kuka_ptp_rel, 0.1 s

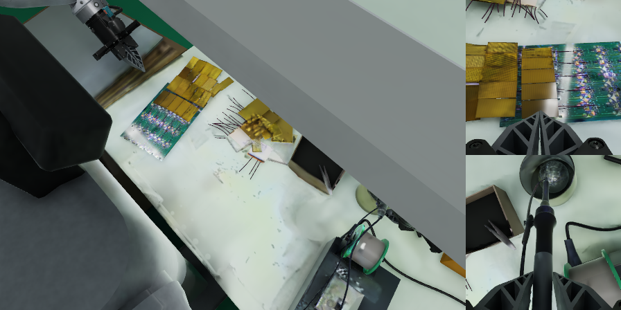R joints 9 -11 -13 -120 170 32 -68, 359 -238 198, 16 18 -97, -26 -94 -22, 14. L joints 157 -6 -129 -82 -40 -21 -70, 279 399 99, 12 -65 -75, -98 -19 0, 0. Camera 72 -155 706, 30 31 -90, 71 -70 0

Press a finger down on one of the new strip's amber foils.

R: PTP_REL {A1 0.01, A2 -0.60, A3 -0.03, A4 0.95, A5 0.48, A6 0.78, A7 -0.19}
R: GRIP(0.0)
